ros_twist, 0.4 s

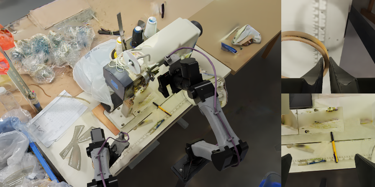R 272 -271 310, 83 0 -56, 0 -100 -1, 87. L 219 115 54, 0 -26 -97, -99 -14 3, 7. Camera -175 246 1255, 42 -35 -84, -63 -77 0

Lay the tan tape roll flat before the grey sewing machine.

right_twist: {linear: {x: 0.000, y: 0.000, z: 0.000}, angular: {x: 0.00, y: 0.00, z: 0.00}}
right_gripper: {position: 0.087}
left_twist: {linear: {x: -0.027, y: -0.124, z: -0.005}, angular: {x: 0.00, y: 0.01, z: -0.06}}
left_gripper: {position: 0.000}
